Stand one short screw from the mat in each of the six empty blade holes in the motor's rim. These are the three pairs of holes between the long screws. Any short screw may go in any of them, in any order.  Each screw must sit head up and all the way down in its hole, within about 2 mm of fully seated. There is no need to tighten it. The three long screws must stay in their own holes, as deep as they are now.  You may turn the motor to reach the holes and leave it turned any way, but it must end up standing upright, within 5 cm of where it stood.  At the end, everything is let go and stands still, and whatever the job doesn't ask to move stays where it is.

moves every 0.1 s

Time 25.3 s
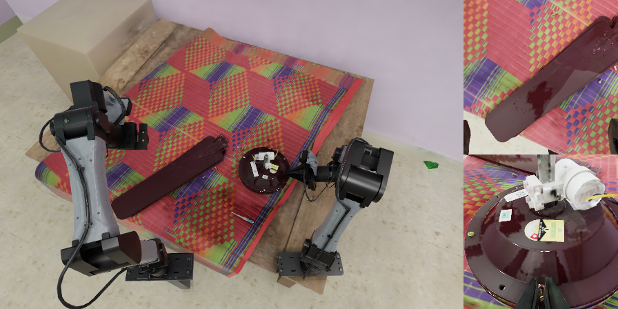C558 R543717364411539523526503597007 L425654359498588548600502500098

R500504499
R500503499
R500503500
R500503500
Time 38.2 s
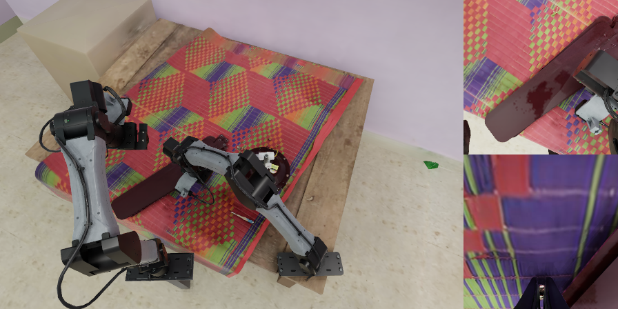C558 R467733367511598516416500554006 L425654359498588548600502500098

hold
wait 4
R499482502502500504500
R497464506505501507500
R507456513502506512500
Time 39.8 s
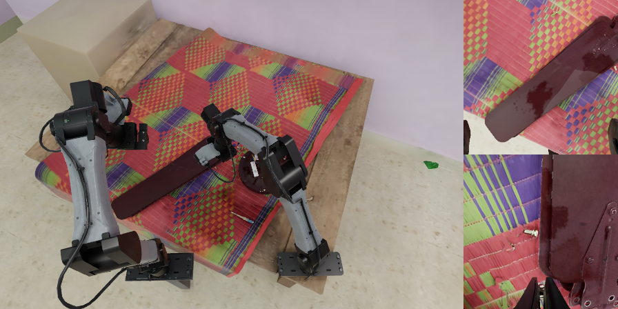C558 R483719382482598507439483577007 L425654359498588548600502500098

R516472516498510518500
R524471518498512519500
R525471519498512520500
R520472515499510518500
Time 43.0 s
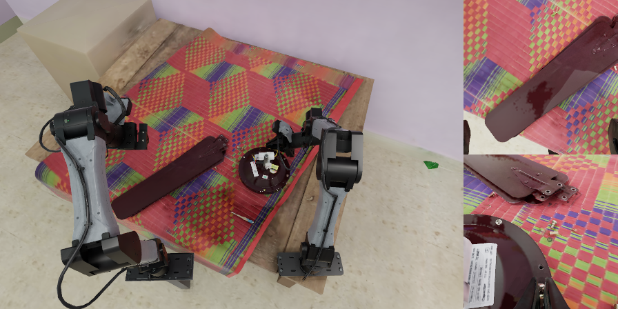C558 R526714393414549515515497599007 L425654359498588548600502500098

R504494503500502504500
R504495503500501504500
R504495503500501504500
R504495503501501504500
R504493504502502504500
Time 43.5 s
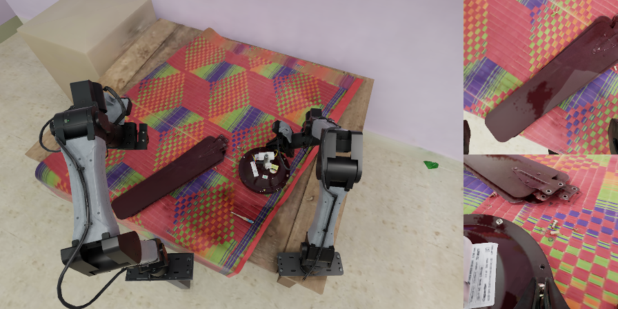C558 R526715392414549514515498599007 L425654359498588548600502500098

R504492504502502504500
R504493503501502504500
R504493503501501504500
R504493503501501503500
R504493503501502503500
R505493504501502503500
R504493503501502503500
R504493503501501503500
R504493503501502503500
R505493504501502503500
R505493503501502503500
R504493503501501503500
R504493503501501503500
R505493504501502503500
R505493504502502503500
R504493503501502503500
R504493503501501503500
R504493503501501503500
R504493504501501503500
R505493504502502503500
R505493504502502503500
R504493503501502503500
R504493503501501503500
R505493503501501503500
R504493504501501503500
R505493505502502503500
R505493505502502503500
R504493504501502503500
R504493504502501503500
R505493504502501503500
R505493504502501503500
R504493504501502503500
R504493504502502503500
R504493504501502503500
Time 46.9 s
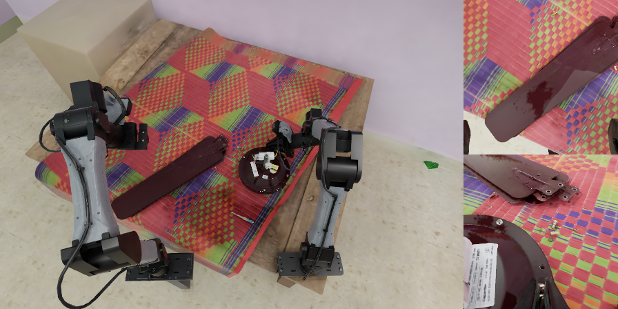C558 R526715392414548514515498599007 L425654359498588548600502500098

R504493503501501503500
R504493503501501503500
R505477505506501503500
R505461506511501502500
R508461510511501502500
R511463513510501502500
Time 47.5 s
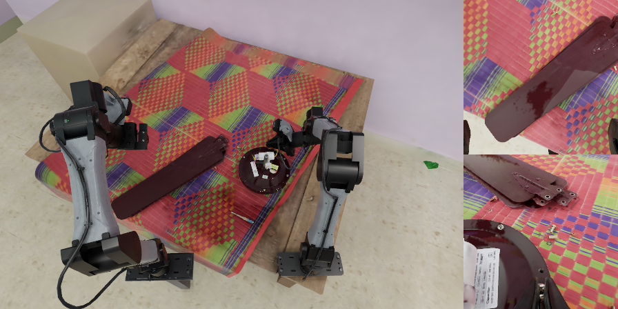C558 R526711393414548515515496599007 L425654359498588548600502500098

R510479512506501502500
R508490511505501503500
R505498507503501503500
R505502506501501503500
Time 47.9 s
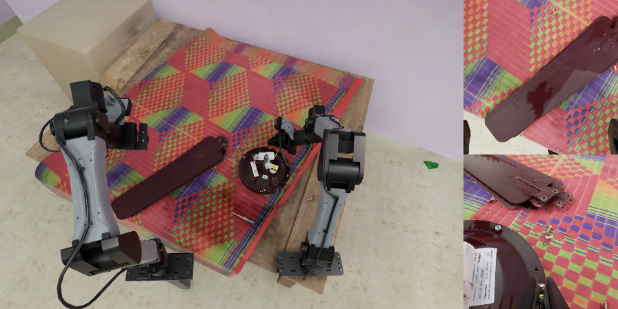C558 R527711393414548516515495599007 L425654359498588548600502500098

R505502506501501503500
R505502505501501503500
R505501505501501503500
R505501505501501503500
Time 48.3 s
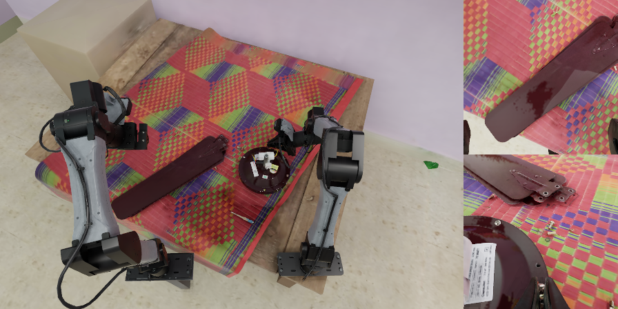C558 R527713393414548515516498599007 L425654359498588548600502500098

R505503504501501503500
R505503504502501503500
R505500504502501503500
R505498504502501503500
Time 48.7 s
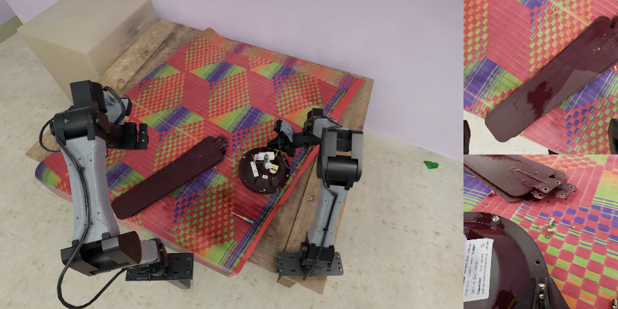C558 R527715393414548514515498599007 L425654359498588548600502500098

R504497503502501503500
R504497503502501503500
R504497503502501503500
R505497503502501503500
R505497503502501503500
R504497503502501503500
R504497503502501503500
R504497503502501503500
R504497503502501503500
R505497503502501503500
R505497503501501503500
R503497502501501503500
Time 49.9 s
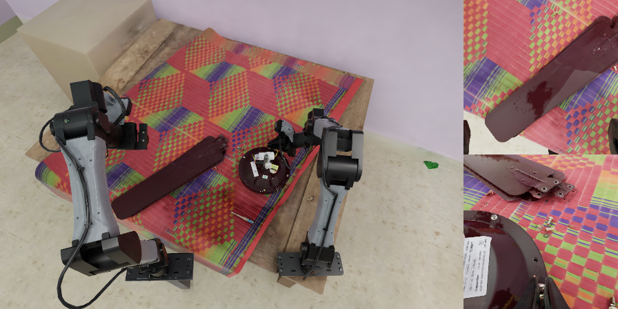C558 R528715394413548515516498599007 L425654359498588548600502500098

R502497502501501503500
R502496502
R502496502
R502496501
R502497501
R502497501
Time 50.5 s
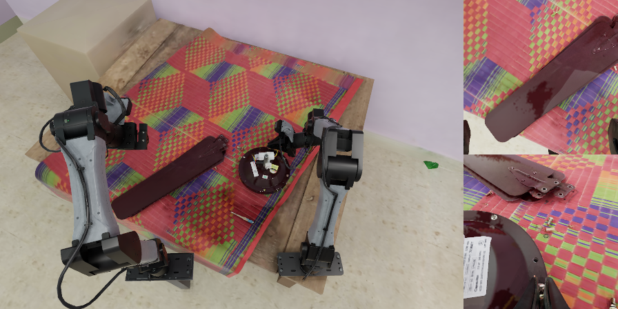C558 R528715394413547515516498599007 L425654359498588548600502500098

R503496502
R502496502
R502496502
R503496502
R503496502
R501497501
R500498500
R500499500
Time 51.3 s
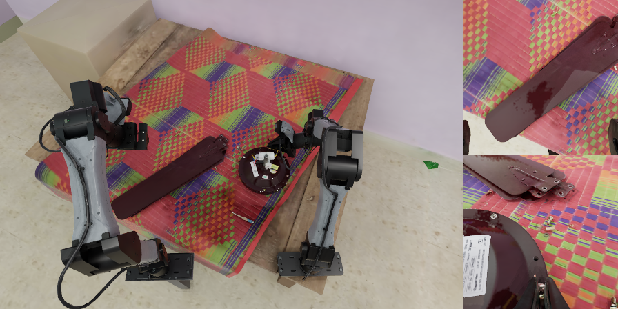C558 R528716394413547515516497599007 L425654359498588548600502500098

R500498500
R500497500
R500497500
R500496501
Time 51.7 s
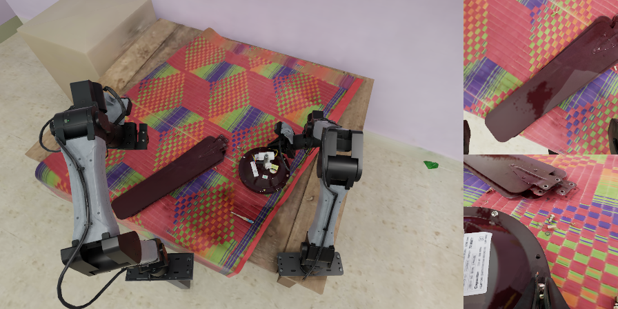C558 R528717393413547515516497599007 L425654359498588548600502500098

R500496502
R500496502
R500495501
R500495501
R500495501
R500495501
R500496501
R500495501
R500495501
R500495501
R500495501
R500495501
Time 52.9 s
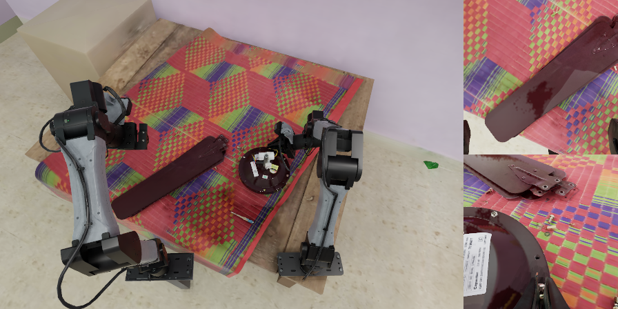C558 R527717393413547515516497599007 L425654359498588548600502500098

R500496501
R500497501
R501498501
R501498501
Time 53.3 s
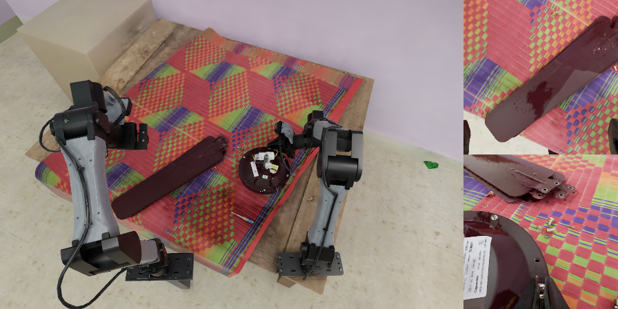C558 R527716393412546516516498599007 L425654359498588548600502500098

R501498501
R501498501
R501498501
R501498501
R501498501
R501498501
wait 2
R501500501
R501501501
R501502501
R501503500
R501504500
R500505499
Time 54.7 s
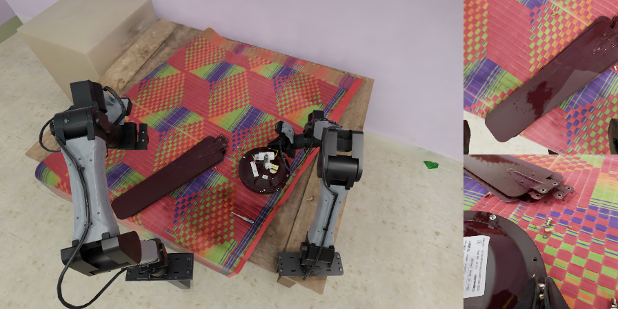C558 R528716394412545516517497599007 L425654359498588548600502500098

R500506499
R500507499
R500508498
R499509498
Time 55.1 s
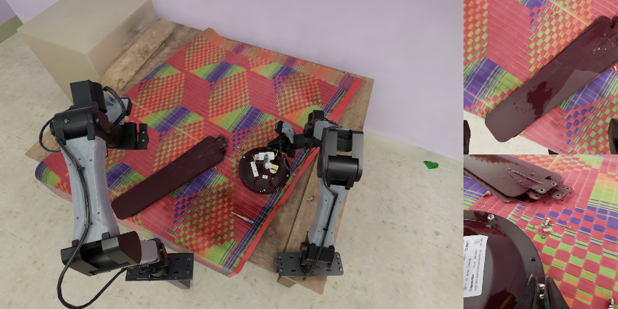C558 R528716394412545517517496598007 L425654359498588548600502500098

R499509498
R499510497
R499509497
R499509497
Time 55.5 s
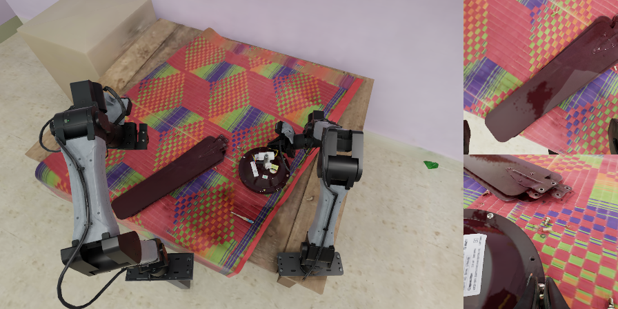C558 R528716394412545517517495598007 L425654359498588548600502500098

R500509497
R500509498
R499508498
R499508498
R499507498
R500507498
R499507498
R499507498
R499507498
R499507498
R499507498
R500506498
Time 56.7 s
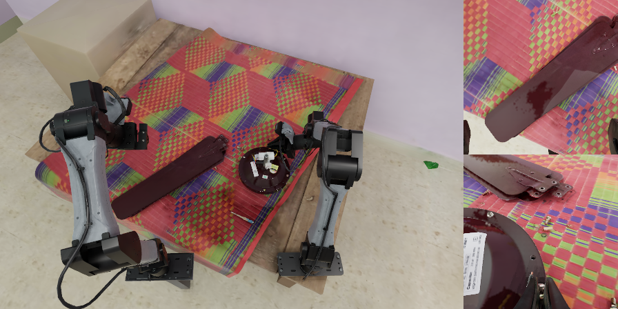C558 R528717394412545517517496598007 L425654359498588548600502500098

R500506498
R500505498
R500505498
R500505498
R500505498
R500505498
R500505498
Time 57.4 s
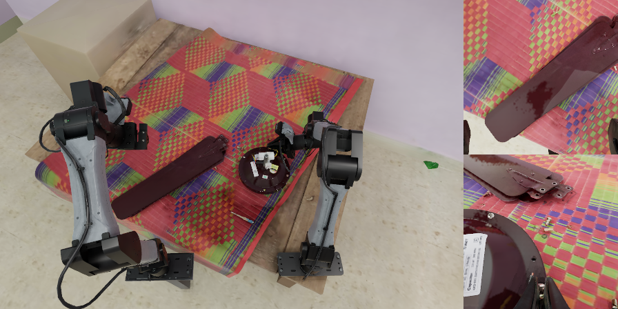C558 R527717394412544517517496599007 L425654359498588548600502500098

R501506498
R501505499
R501502500
hold
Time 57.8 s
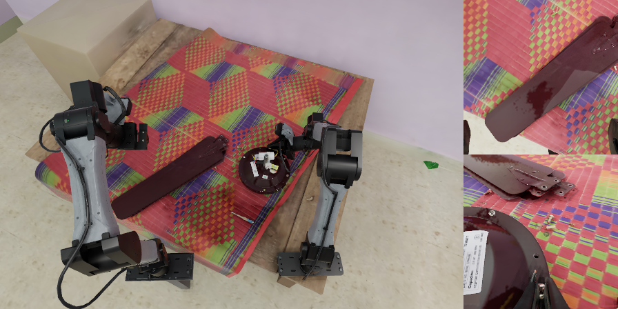C558 R527718393412544516517498599007 L425654359498588548600502500098

hold
R501501501501500498514
R501501501501500498510
R501500501501500498505
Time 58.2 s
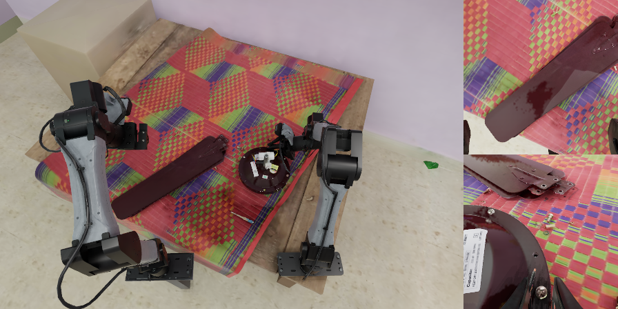C558 R527719394412545516517497599018 L425654359498588548600502500098

hold
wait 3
R501482503505500498500
R502464506510500497500
R505447516511503493500
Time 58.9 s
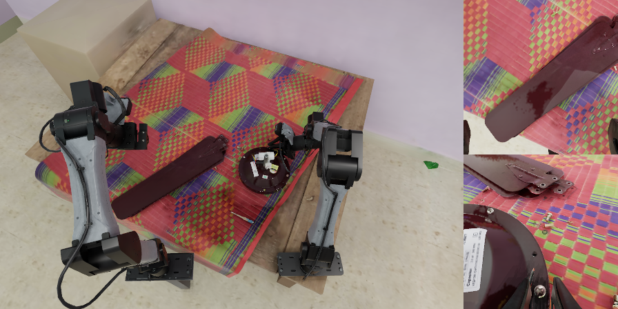C558 R528717394413546517517495598017 L425654359498588548600502500098

R506432525511505490500
R502440531504508487500
R498454532497509484500
R488472525492509481500
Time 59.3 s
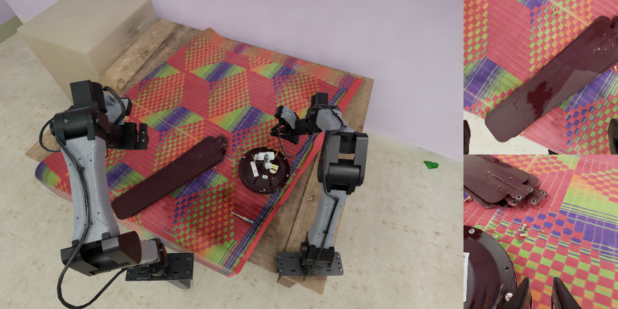C558 R529703402422558523523492597017 L425654359498588548600502500098

R481483521491509479500
R478494517490509478500
R477501515489510477500
R477507515488511477500
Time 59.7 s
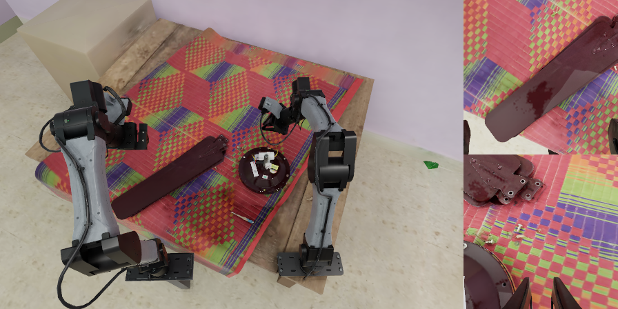C558 R521702405438576519527498596017 L425654359498588548600502500098

R477508514489512477500
R478509514491513477500
R478508513492513477500
R477509511493514477500
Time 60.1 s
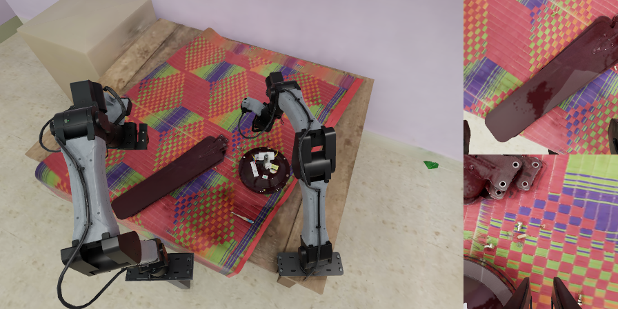C558 R513707406460591511536504593017 L425654359498588548600502500098

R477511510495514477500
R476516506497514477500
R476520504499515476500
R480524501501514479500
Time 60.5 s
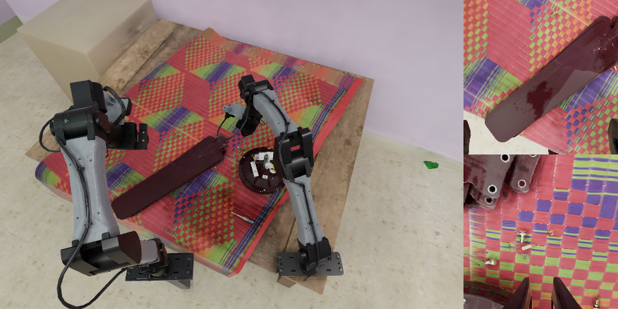C558 R505715406485599507545501589017 L425654359498588548600502500098

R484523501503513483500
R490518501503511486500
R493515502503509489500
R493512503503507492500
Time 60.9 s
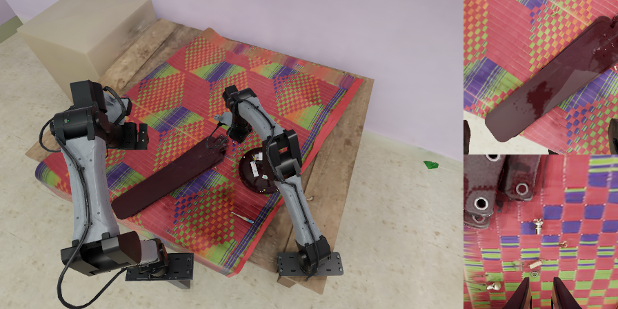C558 R502724404500600506553495585017 L425654359498588548600502500098

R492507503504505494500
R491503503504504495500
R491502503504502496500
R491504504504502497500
